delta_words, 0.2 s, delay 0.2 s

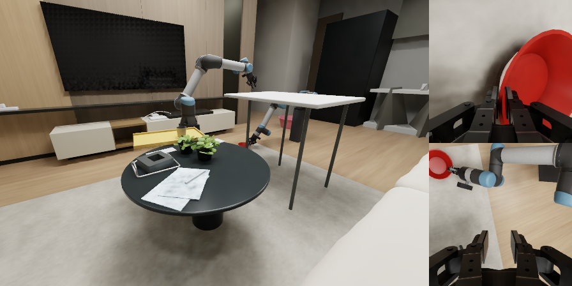R 432 69 2009, 46 88 11, 82 -47 34, 27. L 452 794 2117, -50 87 -3, -86 -50 -5, 8. Camera 838, 0 34 94, 100 0 0

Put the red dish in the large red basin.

R right 0 tipaway 0 open 1 L right 1 up 11 close 8
